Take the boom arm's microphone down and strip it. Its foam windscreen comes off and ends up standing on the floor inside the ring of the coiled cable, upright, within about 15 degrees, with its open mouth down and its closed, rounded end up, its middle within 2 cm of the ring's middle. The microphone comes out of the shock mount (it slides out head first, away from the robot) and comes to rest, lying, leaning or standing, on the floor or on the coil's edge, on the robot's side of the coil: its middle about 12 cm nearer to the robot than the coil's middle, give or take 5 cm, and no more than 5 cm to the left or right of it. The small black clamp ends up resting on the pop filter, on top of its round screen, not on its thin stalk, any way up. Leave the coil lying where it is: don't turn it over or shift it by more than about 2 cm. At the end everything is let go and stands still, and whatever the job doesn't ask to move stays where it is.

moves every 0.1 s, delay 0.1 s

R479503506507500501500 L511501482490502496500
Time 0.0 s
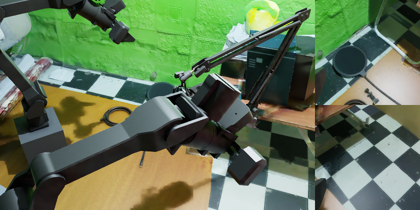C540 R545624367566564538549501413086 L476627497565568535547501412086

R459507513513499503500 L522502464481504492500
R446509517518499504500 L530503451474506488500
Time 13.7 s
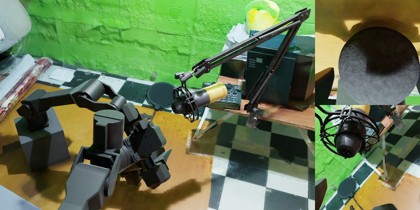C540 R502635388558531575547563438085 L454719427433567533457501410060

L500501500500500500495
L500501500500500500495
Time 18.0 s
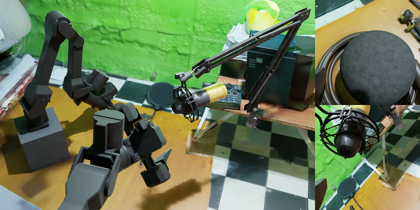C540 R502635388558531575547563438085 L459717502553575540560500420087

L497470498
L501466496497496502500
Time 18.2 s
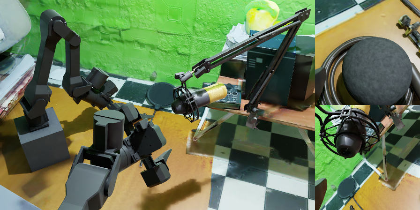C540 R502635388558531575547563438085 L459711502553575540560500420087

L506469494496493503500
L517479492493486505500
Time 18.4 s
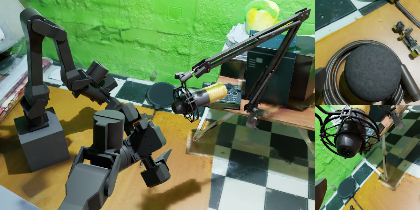C540 R502635388558531575547563438085 L460705500549578539563499423087

L525490490489482508500
L532498488487478509495
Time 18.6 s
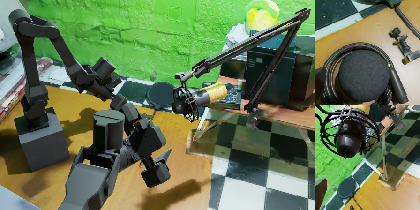C540 R502635388558531575547563438085 L465703499540582540573499431087

L533504487487477510495
L533508488487478510492
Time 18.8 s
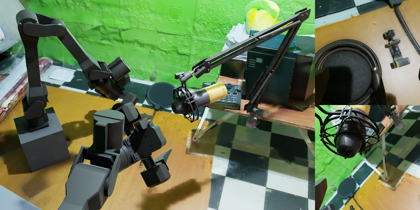C540 R502635388558531575547563438085 L471703496527588538582499443080

L532510488487478510492
L523508491491484507492
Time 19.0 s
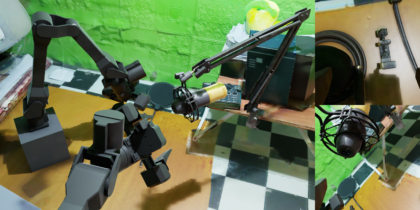C540 R502635388558531575547563438085 L477705494515593534590502457070

L516505494494490504492
L506503498497496502492
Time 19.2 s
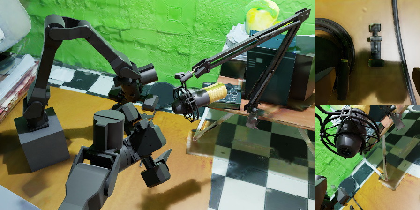C540 R502635388558531575547563438085 L481706493509595531593503464062

L503501499499498500492
L500501500500499500495
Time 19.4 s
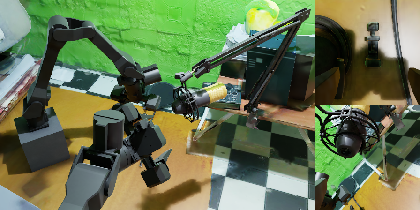C540 R502635388558531575547563438085 L481706493508595530594503465053

L500501500500500500492
L501500500500500500492
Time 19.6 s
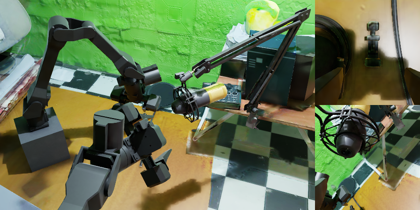C540 R502635388558531575547563438085 L481707493508595530594503465049

L500500500500500500495
hold
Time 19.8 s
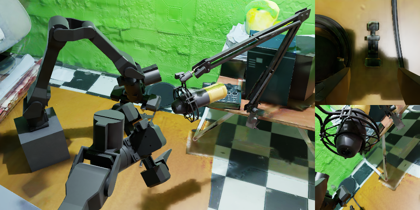C540 R502635388558531575547563438085 L481707493508595530594503465047

hold
hold
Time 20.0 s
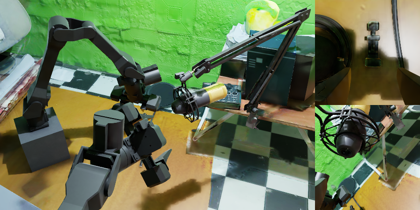C540 R502635388558531575547563438085 L481707493508595530594503465045

hold
hold
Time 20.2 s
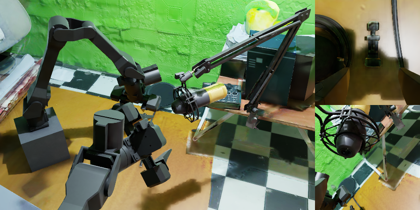C540 R502635388558531575547563438085 L481707493508595530594503465044

hold
L501514498501500502500
L501528495502501504500
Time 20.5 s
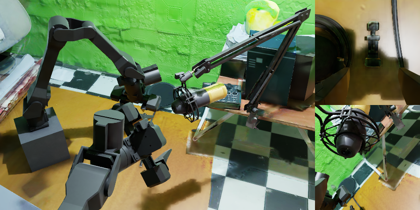C540 R502635388558531575547563438085 L481708492507595531594504465044

L502535496502501505500
L502535498501500504500
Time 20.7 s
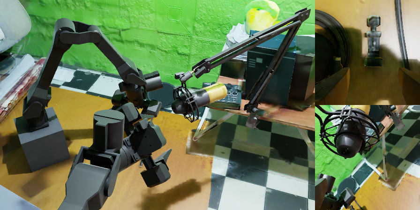C540 R502635388558531575547563438085 L481715491504595532593508464044

L503529502
L502522505
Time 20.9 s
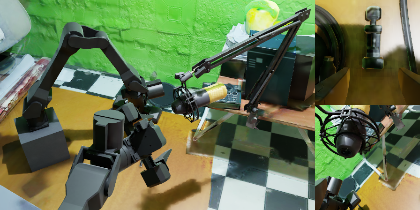C540 R502635388558531575547563438085 L481722491502595532593510465044

L502515505
L501511504
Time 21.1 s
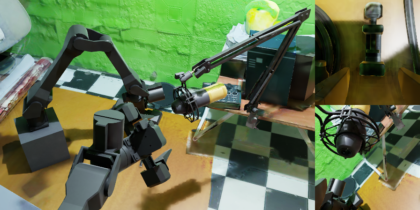C540 R502635388558531575547563438085 L481725493502595533593510466044

L501505502
L501500501
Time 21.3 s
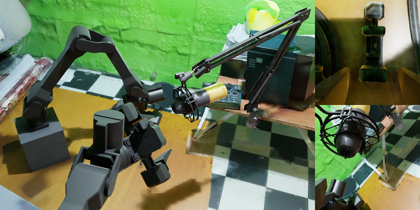C540 R502635388558531575547563438085 L481726493502594533593510465044

L502499500501500500460
L501501500500500500460
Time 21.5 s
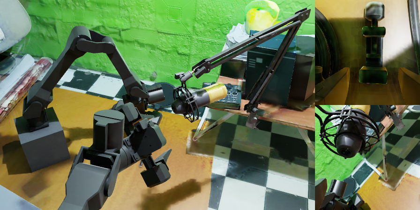C540 R502635388558531575547563438085 L482726493502594533593510465029

L501501500500500500471
L500501501500500500481
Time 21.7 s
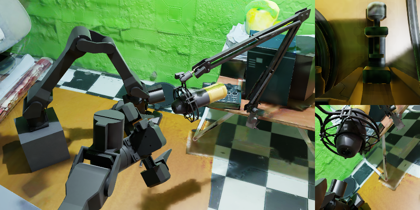C540 R502635388558531575547563438085 L482726493502594533593510465020

L500501501500500500481
L500500500500500500481
